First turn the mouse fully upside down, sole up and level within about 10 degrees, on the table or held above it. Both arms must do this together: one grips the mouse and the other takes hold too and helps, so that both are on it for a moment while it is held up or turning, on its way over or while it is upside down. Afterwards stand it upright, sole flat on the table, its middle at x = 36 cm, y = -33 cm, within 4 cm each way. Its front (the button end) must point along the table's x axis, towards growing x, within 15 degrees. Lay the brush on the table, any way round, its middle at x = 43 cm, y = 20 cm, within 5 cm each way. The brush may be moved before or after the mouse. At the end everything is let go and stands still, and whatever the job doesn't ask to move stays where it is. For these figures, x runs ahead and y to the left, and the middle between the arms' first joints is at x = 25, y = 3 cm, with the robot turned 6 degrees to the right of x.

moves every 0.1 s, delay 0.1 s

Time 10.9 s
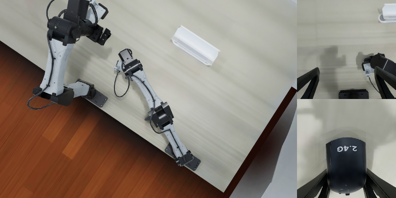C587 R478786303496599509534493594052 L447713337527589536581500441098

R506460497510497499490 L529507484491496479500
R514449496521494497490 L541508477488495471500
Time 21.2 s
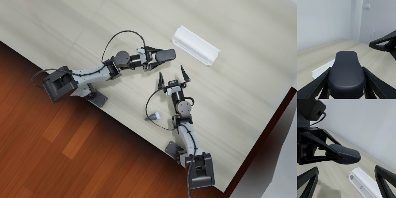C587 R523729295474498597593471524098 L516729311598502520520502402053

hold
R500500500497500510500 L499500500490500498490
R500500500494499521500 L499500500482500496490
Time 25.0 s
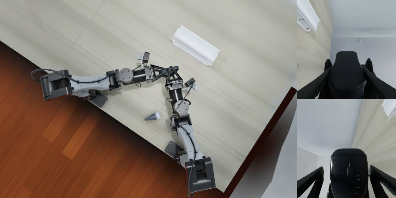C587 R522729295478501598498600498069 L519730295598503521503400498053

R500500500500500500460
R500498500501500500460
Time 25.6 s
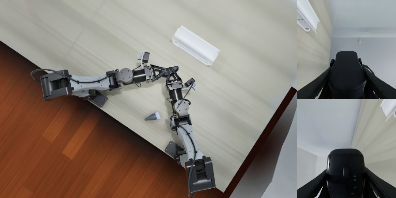C587 R522730295478502598498600497051 L519730295598503521503400498054

R501498500 L500501500500500500519
R500498500
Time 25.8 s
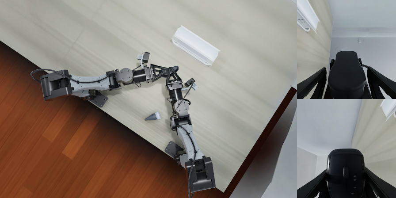C587 R522730295478502598498600497051 L519730295598503521503400498074

R501498500
R501498500
R501498500 L493501501500500500524
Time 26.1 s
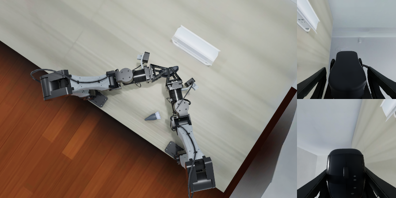C587 R522730295478502598498600497051 L519730295598503521503400498074

L486500501500500500524
R504501494 L470502496502503503513
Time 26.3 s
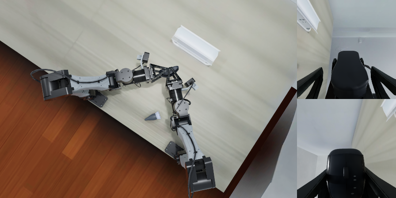C587 R522729295478502598498600498051 L518731295598503521504400498085

R508502488 L459502490504506506500
R517508471492495494490 L458512479510513517500
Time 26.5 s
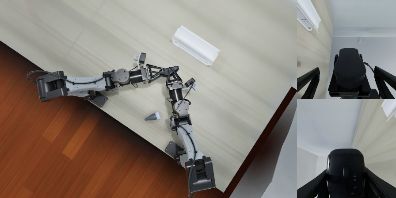C587 R523730295479501598498600498051 L513730294598503520503400498097

R525512456484491489490 L463523469516520528500
R532517440475486482490 L474539458519525538500
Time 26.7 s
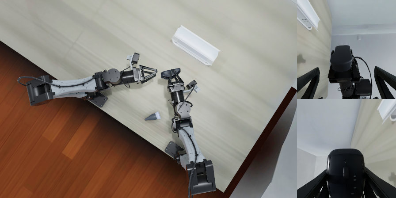C587 R527729291479504598500600496051 L505727291599504515505400493097

R529533430465480478490 L479547452520527543500
R525555424455476476490 L484548448521528544496
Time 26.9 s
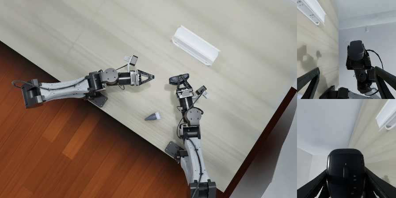C587 R533725286479506598506600495051 L502729287599514509515402485097

R522564420449474476490 L484549446522529543500
R520567412447472477490 L485547449523528542495
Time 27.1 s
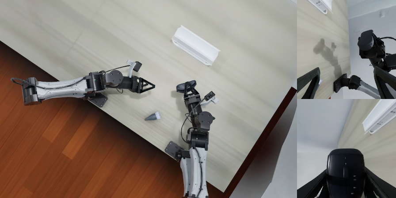C587 R543728276477528593523595477051 L501735277593537495533411470095

R521564403447471478490 L486545454524527541500
R521561396447470478490 L487541458524526540500
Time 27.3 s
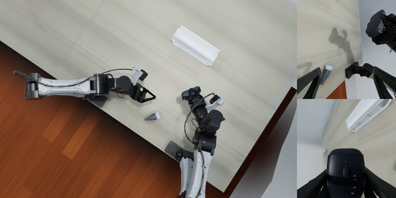C587 R550734267477549584537584461051 L501742267582556484544422455092

R520560394447470480490 L489538462525525538500
R516560394448470481490 L489538464525525537495
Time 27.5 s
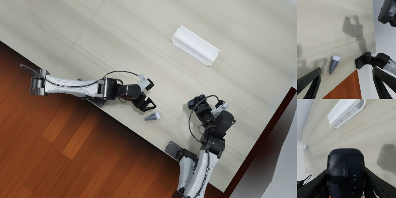C587 R558741256480570569551568447051 L501747258567572480550437440092

R513557397450470482490 L489537467525525537495
R513556405453472482490 L490537471525525536495
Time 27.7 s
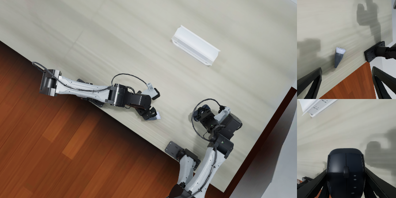C587 R565749243483586548564547439051 L502753250550584480550453427088

R517556412454474481490 L490536474525524536500
R515562422463480486490 L487534482522522532500
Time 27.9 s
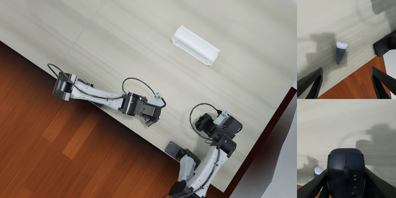C587 R569757232490595528576526440051 L504758243533593484546469417085

R513564432471486492490 L484530490520519529500
R509556451482492496490 L482521502516514523495
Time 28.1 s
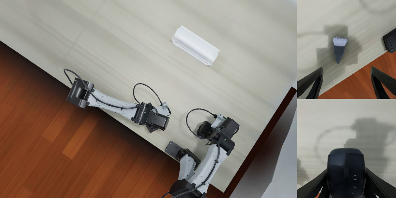C587 R572767222496599510583509444051 L505764238517598489539483410085

R505548469490494499490 L483514507513511518495
R501534484495495500490 L484506510509507512500
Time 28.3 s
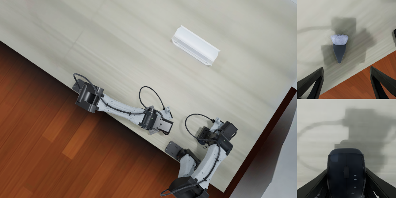C587 R574776215499600502584502446051 L504768236508600494534492406081

R497524489497497502490 L486502509507504509500
R493513492497498503490 L488500507505503507500
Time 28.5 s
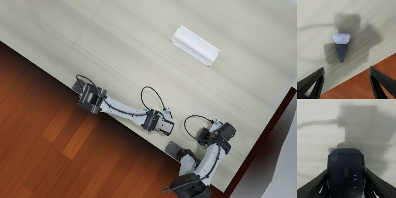C587 R576780214500600501585500448051 L503769237505600496532495405080

R490508490496500504490 L490499506505502506500
R487506488495501506490 L492500506504502505500
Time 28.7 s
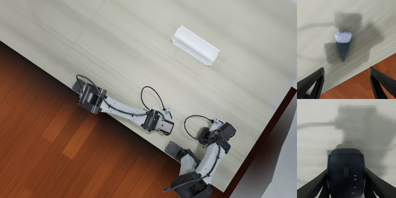C587 R577782214503600502586499450051 L503769237503600497531496405080

R484506486495501507490 L492500506504501505500
R482506486494501508490 L493501505504501504500
